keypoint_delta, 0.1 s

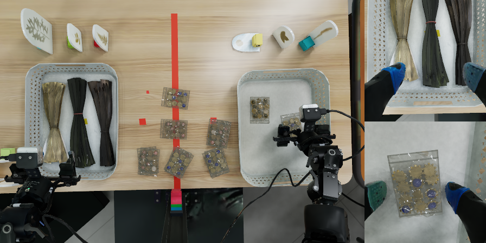R 350 838 -17, 1 94 35, 100 -3 5, 69. L -306 702 -84, 0 82 57, 100 -1 0, 69. Camera 855, 1 100 0, 100 -1 0

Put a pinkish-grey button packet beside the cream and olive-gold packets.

R500496501495500502504500502 L500500500504500500495500500
